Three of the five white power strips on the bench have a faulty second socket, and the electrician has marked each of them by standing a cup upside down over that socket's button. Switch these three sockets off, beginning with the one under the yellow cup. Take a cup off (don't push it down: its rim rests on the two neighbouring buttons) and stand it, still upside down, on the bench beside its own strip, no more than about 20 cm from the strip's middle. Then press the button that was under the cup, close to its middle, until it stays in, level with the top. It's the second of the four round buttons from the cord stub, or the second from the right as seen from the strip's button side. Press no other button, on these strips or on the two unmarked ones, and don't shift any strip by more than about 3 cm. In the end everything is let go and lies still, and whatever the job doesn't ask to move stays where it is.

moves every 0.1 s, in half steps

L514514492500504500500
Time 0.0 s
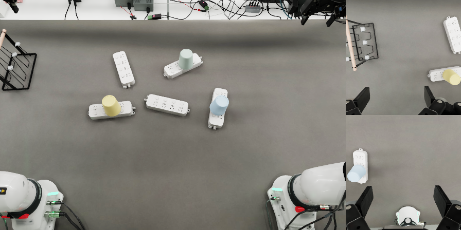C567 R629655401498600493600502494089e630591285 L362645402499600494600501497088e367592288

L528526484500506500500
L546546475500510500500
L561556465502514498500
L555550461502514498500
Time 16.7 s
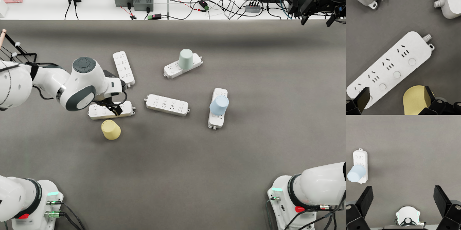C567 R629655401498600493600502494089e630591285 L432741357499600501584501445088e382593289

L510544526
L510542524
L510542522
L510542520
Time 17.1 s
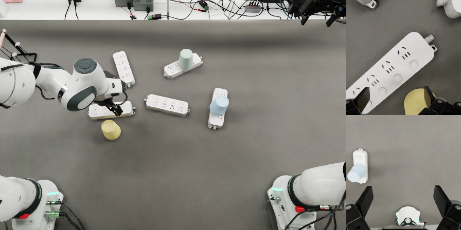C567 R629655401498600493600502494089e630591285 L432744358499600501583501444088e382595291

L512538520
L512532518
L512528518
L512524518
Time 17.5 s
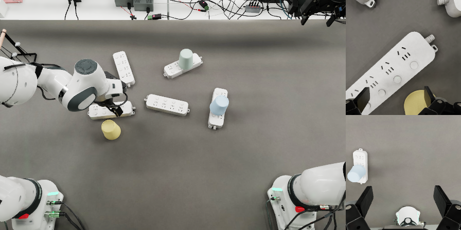C567 R629655401498600493600502494089e630591285 L432745358499600500583501444088e383595293

L510524518
L510524518
L510524514
L508522508
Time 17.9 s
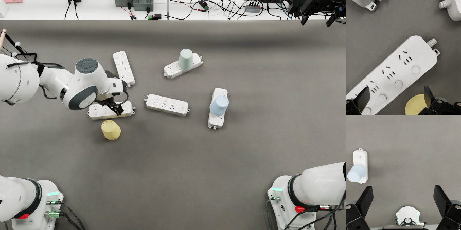C567 R629655401498600493600502494089e630591285 L432747360500600500583500444088e383596295

L506514502
L504506500
L502496498
L500490498
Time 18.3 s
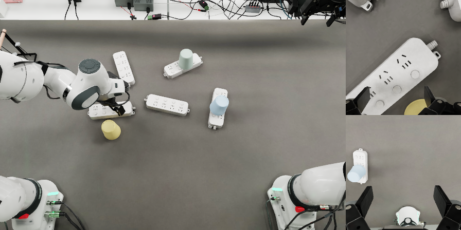C567 R629655401498600493600502494089e630591285 L433750360500600499583499444088e385598298

L498490498
L496492498
L494492496
L494492496
L494492496
L494494496
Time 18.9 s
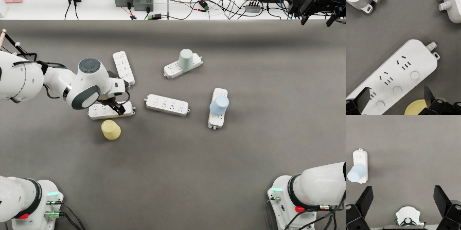C567 R629655401498600493600502494089e630591285 L434749361500600500583500444088e385598298

L494496494
L494498492
L494500490
L496500492
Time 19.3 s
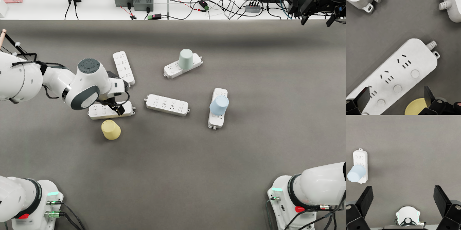C567 R629655401498600493600502494089e630591285 L433749360500600500582500443088e384597297

L498500496
hold
hold
hold
L502500500500498500460
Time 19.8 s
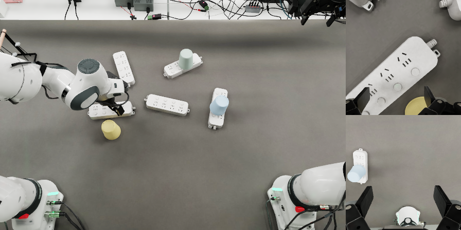C567 R629655401498600493600502494089e630591285 L433748360500600500582500443087e384597296

L502500502500498500460
L502502502500498500460
L502502502500498500460
L502502502500498500460
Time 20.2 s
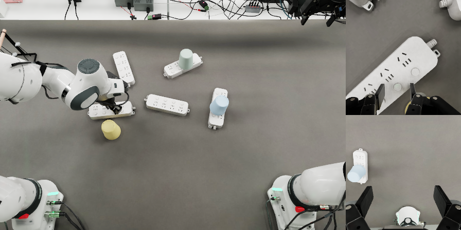C567 R629655401498600493600502494089e630591285 L433748360500600500582500443038e384597296

L502502502500498500460
L502504502500498500469
L504506504500498500484
L504508504500498500495
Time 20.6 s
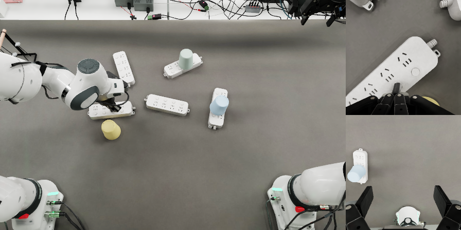C567 R629655401498600493600502494089e630591285 L433749360500600500583500444000e384597296

L504512504
L506516504
L506522504
L506526504
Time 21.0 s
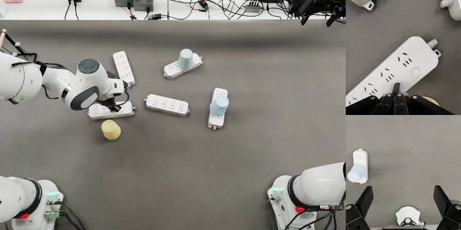C567 R629655401498600493600502494089e630591285 L433749360500600500583500444000e384597297

L504532502
L504534504
L506536506
L506534506
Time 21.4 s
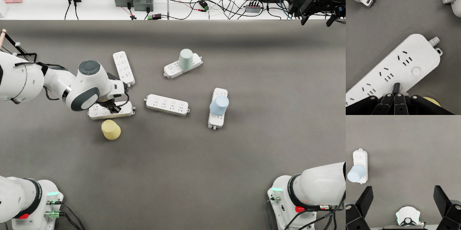C567 R629655401498600493600502494089e630591285 L432751359499600499583500444000e385598298

L506536506
L506540504
L504544504
L504550502
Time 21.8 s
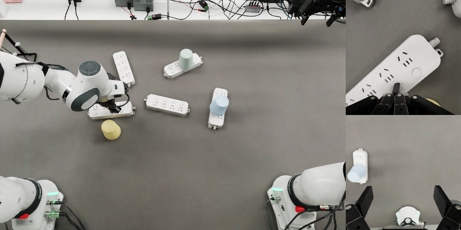C567 R629655401498600493600502494089e630591285 L432751360499600500583501444000e385598298

L500500500
hold
hold
hold
R484512492500496500500 L500480500500500500540
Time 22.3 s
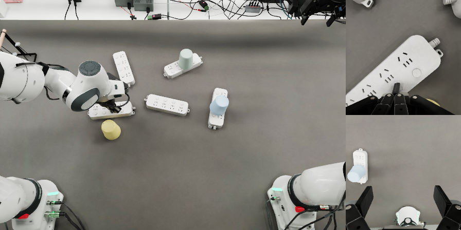C567 R629655401498600493600502494089e630591285 L432751360499600500583501444001e385598297

R470526484502492500500 L500458500500500500540
R450544473502486502500 L500432500500500500540
R437556463504480502500 L500410500500500500540
R441552457504480502500 L498412500500502500540
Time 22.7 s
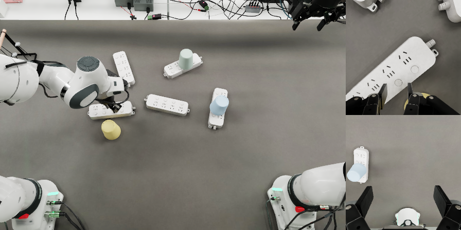C567 R622661400498600493600502500089e629591284 L433743360499600500584501445043e383595292

R439550449506480502500 L494412502500502500540
R439548445506480502500 L490416504500502498539
R435550443508478504500 L488416506500502498527
R451536451506482504500 L490438506500504498515
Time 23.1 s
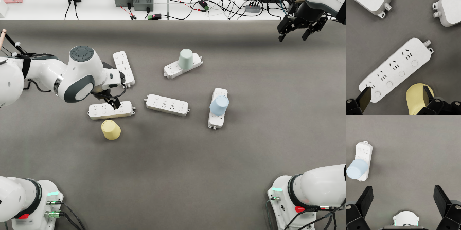C567 R613670395499600494600502510089e628590280 L431730360498600500584502446086e380591283

R451538451506482504500 L486438512
R447542451506482504500 L482438516
R437550449506480506500 L478430520
R449538455506484506500 L482444520
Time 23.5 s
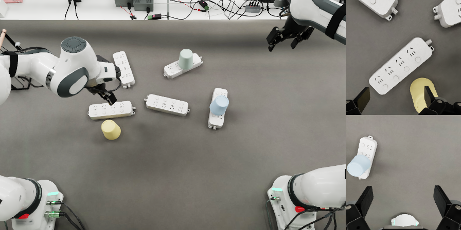C567 R605677390499600495598502518089e628589276 L428722362498600501584502445088e377590276

R449540453506482504500 L476442526
R447540451506482504500 L470442530
R437546449506480506500 L461438535
R451536455506484506500 L470450532
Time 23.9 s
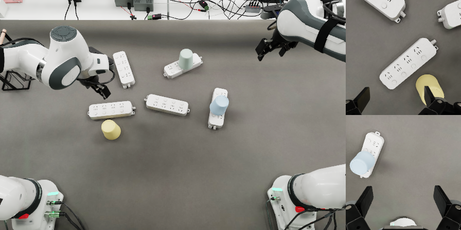C567 R596684386499600496597502526089e627589274 L423714365498600501583502445088e375589272

R449538453506482506500 L467452533
R449540453506480506500 L463454535
R439546449506478506500 L457452541
R453534457506484504500 L465460535
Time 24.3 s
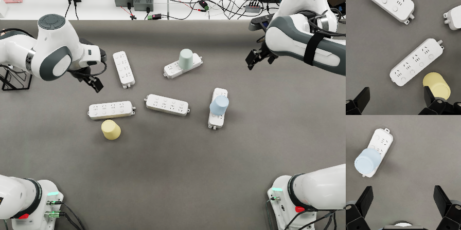C567 R589690382498600497594503533089e626589273 L418708368498600501583502445088e373588270

R451536455506484504500 L469464534
R449538455506482504500 L474468530
R441544451506480504500 L474468530
R453534457504484504500 L480474526
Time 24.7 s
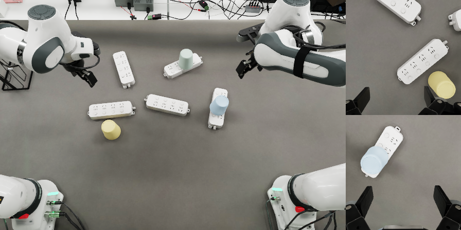C567 R580698376498600498591503542089e625589273 L413703372498600501584502445088e372588270

R451540457504484504500 L488480520
R449544459504482506500 L496488514
R443554459504480506500 L500492510
R455544465502484506500 L500494508
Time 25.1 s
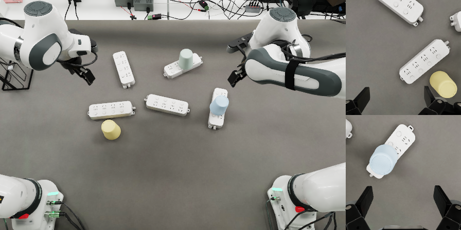C567 R573704371497600500587503549089e624589272 L411702373498600501583502445088e372588270

R453554467502482504500 L500494508
R450562471502482504500 L500496508
R446570471502480504500 L500498508
R454562475502484504500 L500500506
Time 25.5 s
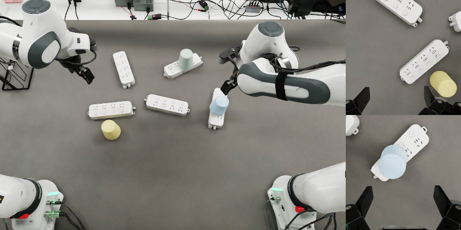C567 R566712367496600501583503556089e623589274 L411701374499600501583501444088e372588270

R464558481500488504500 L502502504
R476552488500492504500 L502504502
R482546490500494502500 L502504502
R484542492 L502504502
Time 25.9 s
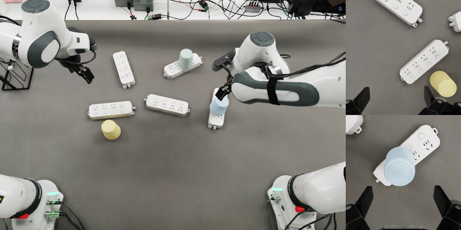C567 R562719365495600501581503559089e621590278 L411701374499600501583501444088e372588270

R484536490 L502504502
R488526494 L502504502
R492524494 L502504502
R496522496 L502502502
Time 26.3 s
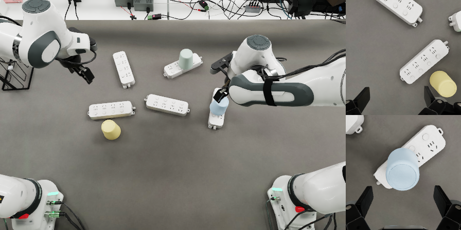C567 R561723364495600500580504559089e619591281 L411701374499600500583501444088e372588270

R496524496
R496526496
R498526496
R498522496
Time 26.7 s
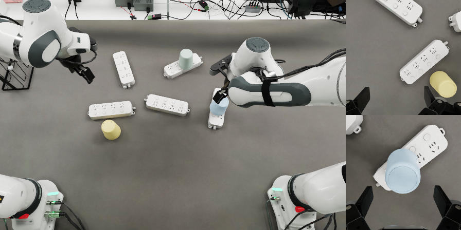C567 R561725364495600500580504559089e619591282 L411701375499600500583501444088e372588270

R498516496
R498510496
R498506496
R498506498
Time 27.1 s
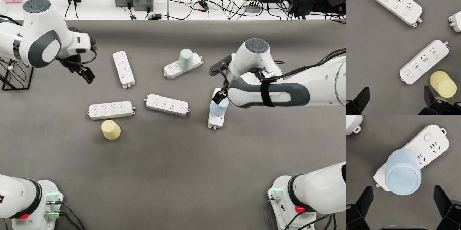C567 R561726364494600500580505559089e619591283 L411701375499600500583501444088e372588270

R500506498
R502504498
hold
hold
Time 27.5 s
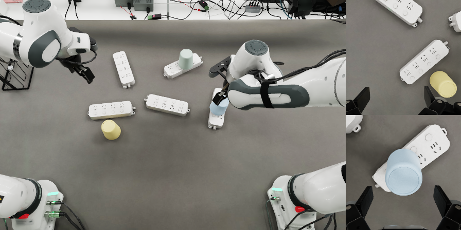C567 R561727364495600501580504560089e618591283 L411701375499600500583501444088e372588270

hold
hold
R498514502
R496530504
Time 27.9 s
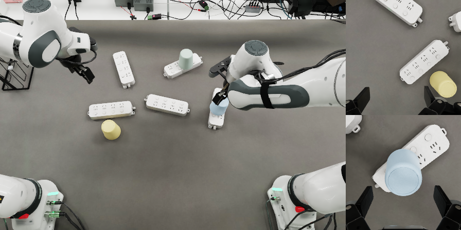C567 R561727364495600501580503560089e618591284 L411701375499600500583501444088e372588270

R496542504
R496548502
R496544502
R498536502
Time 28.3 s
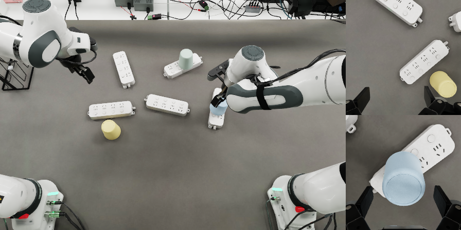C567 R560734364495600501580503560089e617593288 L411701375499600500583501444088e372588270

R498528504
R500518504
R500514504
R500514504
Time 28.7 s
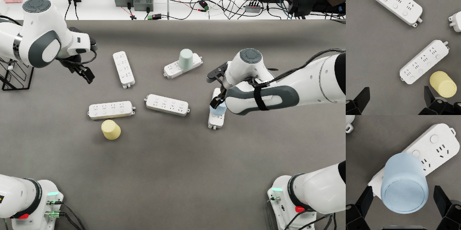C567 R560737364495600501580504560089e616594291 L411701375499600500583501444088e372588270

R500516504
R500516504
R502512504
R502508504
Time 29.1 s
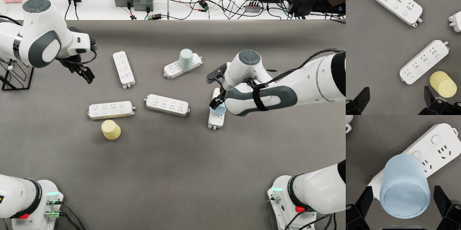C567 R560739364495600501580504560089e615594292 L411701375499600500583501444088e372588270

R502504504
R502500506
R502500506
R502500506
R502500506
R502500504
R500500504
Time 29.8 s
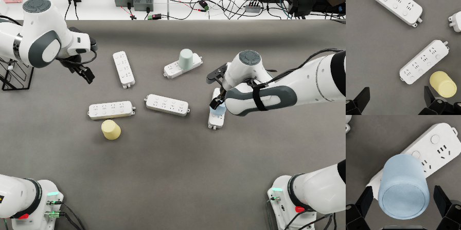C567 R560739364495600501580504560089e615594293 L411701375499600500583501444088e372588270

hold
hold
R498500502500500500460
R498500500500500500460
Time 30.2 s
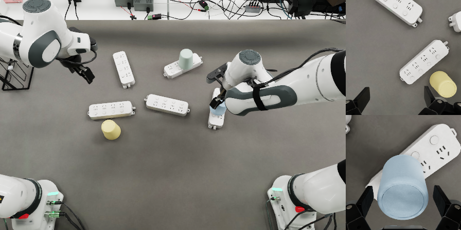C567 R560739365495600501580504560079e615595293 L411701375499600500583501444088e372588270

R498498500500500500460
R500498498500500500460
R500496498500500500460
R500496498500500500460
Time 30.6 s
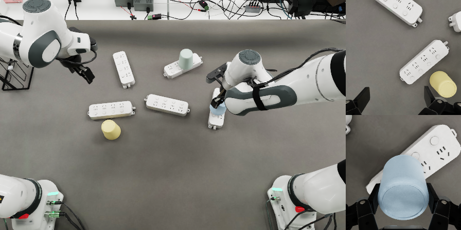C567 R560739365495600501580504560068e615595293 L411701375499600500583501444088e372588270

R502484498500500500460
R502472498
R516458492
R532444485
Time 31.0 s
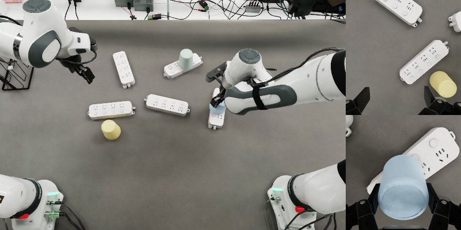C567 R559738365495600501580503560068e615594292 L411701375499600500583501444088e372588270

R560444473
R585448461498500496490
R581458457
R589470449
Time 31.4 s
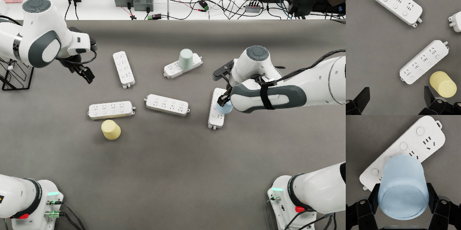C567 R567734364497600501581502559068e618592287 L412701375499600500583501444088e372588270

R595476445498498496490
R583480449
R585494449
R583506453498498498490
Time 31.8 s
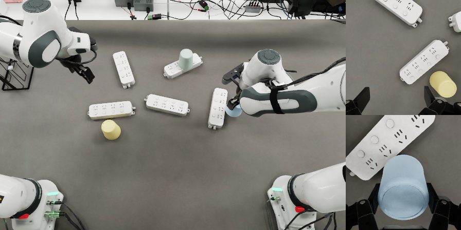C567 R578734360500600500581500559068e621591281 L412701375499600500583501444088e372588270

R571510459
R552520469
R536526477
R526528482
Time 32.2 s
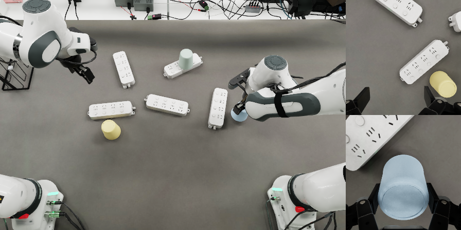C567 R584738356500600499581500559068e622590281 L411701374499600500583501444088e372588270

R520526486
R516528490
R514526494
R514526496
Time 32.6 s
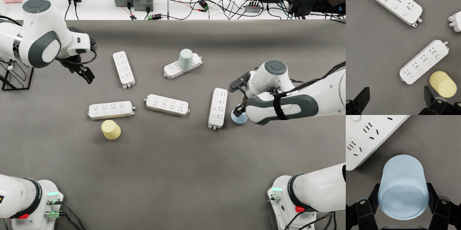C567 R585742355500600499581500559068e621591283 L411701374499600500583501444088e372588270

R514524496
R514522496
R512520496
R512518496
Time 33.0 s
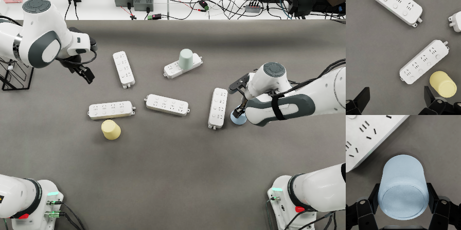C567 R585745355500600499580501560068e621592286 L411701374499600500583501444088e372588270

R512512496
R512508496
R512504498
R512500498
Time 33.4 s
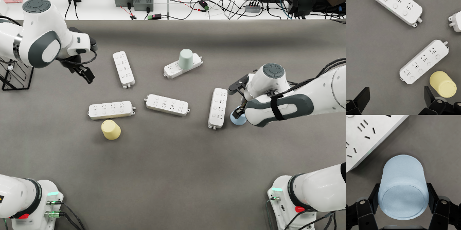C567 R585746355500600499580501560068e620592288 L411701374499600500583501444088e372588270

R512500498
R510500498
R510500496
R506500494
R502498494
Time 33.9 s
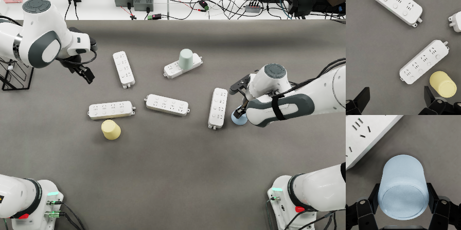C567 R587747355500600500581501559068e621592288 L411701374499600500583501444088e372588270

R500498496
R500496498
R500496498
R500496500
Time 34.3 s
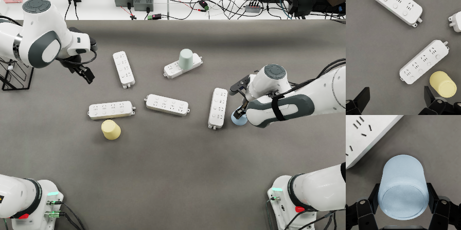C567 R587747355500600500580501560068e621592288 L411701374499600500583501444088e372588270

R502496500
R502496500
R502494500
R502496500
R502496500
R502496500
R500496498
R500496498
R500496498
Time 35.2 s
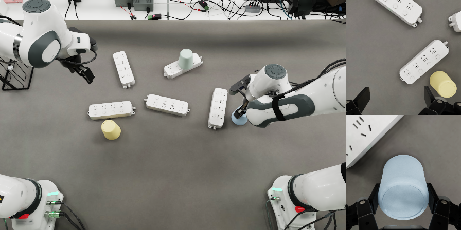C567 R587747355500600500580500560068e621592287 L411701374499600500583501444088e372588270

hold
hold
hold
hold
hold
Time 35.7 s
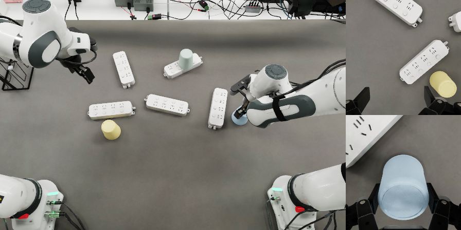C567 R587746355500600500580500560068e621592287 L411701374499600500583501444088e372588270

R498500498498500498521
R498500498498500498521
R498498498498500498521
R498496500498500498514
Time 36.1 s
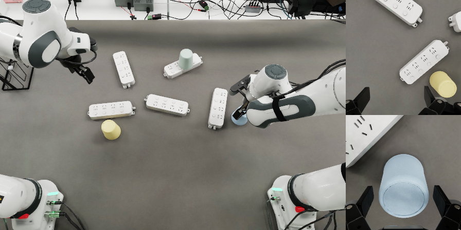C567 R587746355500600500580500560088e621592287 L411701374499600500583501444088e372588270

R496484506
R490470514
R480448524
R471432534
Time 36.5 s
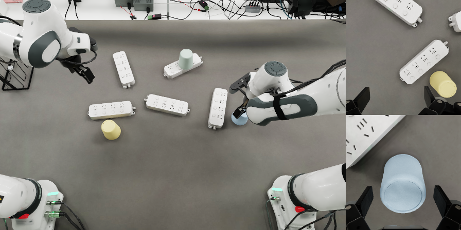C567 R586742356501600500580500561089e621591284 L411701374499600500583501444088e372588270

R445442537
R421458535
R422480525
R414502521
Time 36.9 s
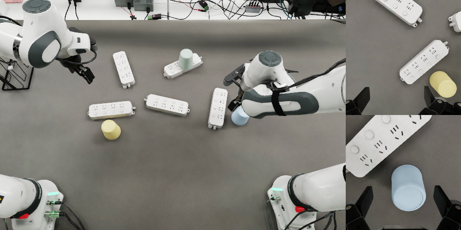C567 R578734360501600502579498562089e621591281 L411701374499600500583501444088e372588270

R410520523496504502500
R416530523496506502500
R412544527494504500500
R416552531494504500500
